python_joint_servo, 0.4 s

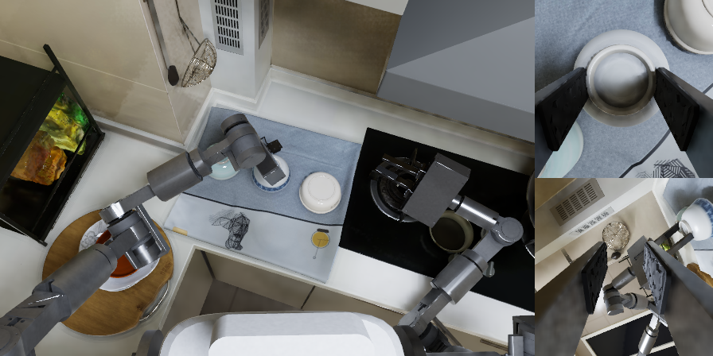R joints 112 -95 -42 -89 73 106 40, 488 -282 230, 54 84 0, -42 26 -87, 28. L joints -133 -104 150 -74 -30 89 -6, 552 -11 100, 15 -27 -95, -87 -50 0, 49. Camera 12 32 1244, 40 -3 -92, -2 -100 2
right.servo_j([1.961, -1.655, -0.729, -1.547, 1.270, 1.848, 0.696])
right.gripper.move(0.028)
left.servo_j([-2.322, -1.823, 2.620, -1.292, -0.517, 1.547, -0.102])
left.gripper.move(0.049)

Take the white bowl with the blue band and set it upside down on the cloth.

right.servo_j([1.962, -1.659, -0.732, -1.548, 1.271, 1.847, 0.693])
left.servo_j([-2.295, -1.817, 2.627, -1.273, -0.500, 1.508, -0.095])
left.gripper.move(0.009)
